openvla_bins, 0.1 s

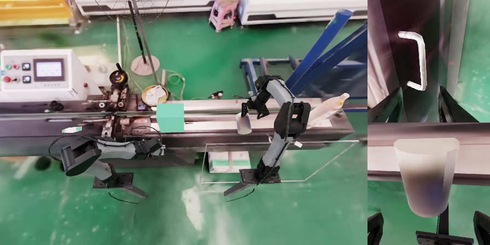R 390 -36 973, -17 66 73, 99 10 14, 98. L -205 148 1006, -1 -3 100, 0 100 3, 41. Camera 957, 0 -49 -87

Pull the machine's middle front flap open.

128 128 128 128 128 128 255 129 127 137 129 129 128 106
